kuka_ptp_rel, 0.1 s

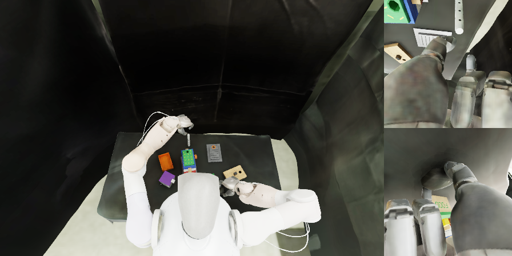R joints 98 -72 -55 118 -107 -15 -13, 281 -184 19, -8 25 -97, -96 -27 1, 41, tips -49 -72 200, -46 -123 200, -22 -78 97, -3 -80 91, 16 -86 80. L joints 95 -20 -9 51 -107 12 23, 630 47 209, 13 -8 -99, 80 -58 15, 31, tips -45 76 196, -42 116 196, -25 78 97, -3 80 93, 15 86 83. Camera -113 10 1352, 56 0 -83, 0 -100 -1

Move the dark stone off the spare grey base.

R: PTP_REL {A1 -0.39, A2 0.42, A3 0.01, A4 -0.37, A5 0.04, A6 -0.41, A7 -0.09}
R: GRIP(0.0)
L: GRIP(33.4)
